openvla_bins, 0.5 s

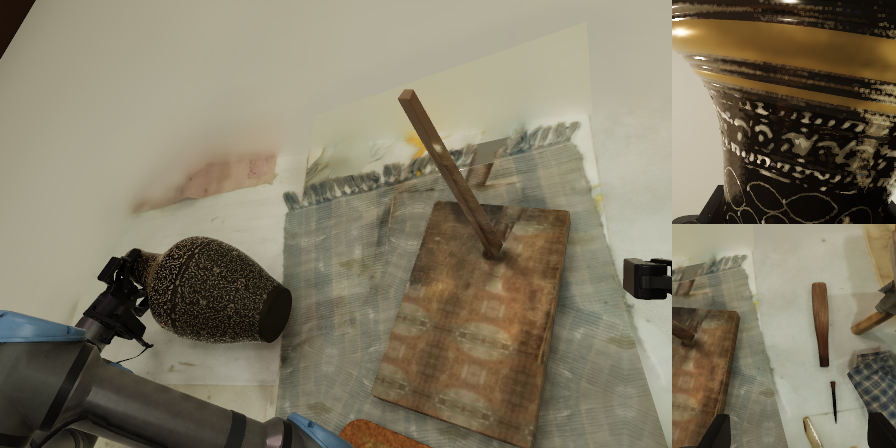R 339 43 478, 44 -2 90, 90 2 -44, 88. L -426 87 1229, 44 -72 54, 30 68 67, 87. Camera 982, -39 -45 -80

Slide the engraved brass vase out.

128 128 128 128 128 128 255 133 120 130 141 139 139 140
